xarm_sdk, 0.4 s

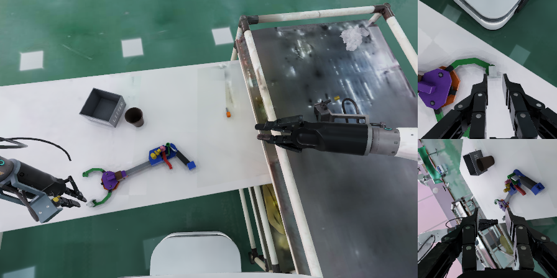R 338 -178 274, 26 84 -48, -44 -34 -83, 35. L 161 390 77, -25 -26 -93, -68 73 -3, 19. Camera 138 0 809, 32 -6 -95, -2 -100 5
right.set_servo_cartesian([338.1, -178.3, 274.5, -119.9, 16.5, -26.3])
right.set_gripper_position(306)
left.set_servo_cartesian([161.1, 390.1, 77.5, -178.4, -21.2, -137.8])
left.set_gripper_position(167)

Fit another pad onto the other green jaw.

right.set_servo_cartesian([337.9, -232.6, 260.1, -126.8, 12.6, -28.1])
right.set_gripper_position(303)
left.set_servo_cartesian([161.1, 389.0, 77.8, -178.3, -21.3, -137.8])
left.set_gripper_position(166)
